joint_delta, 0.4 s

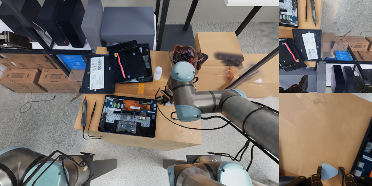R joints 94 -93 140 -137 -90 -10, 334 -147 43, 0 0 -100, -25 97 0, 36. L joints 73 -127 112 -103 -81 -16, 375 372 420, 48 2 -88, -1 100 2, 88. Camera 76 0 759, 40 0 -92, 0 -100 0

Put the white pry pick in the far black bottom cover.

R534565409531500668487
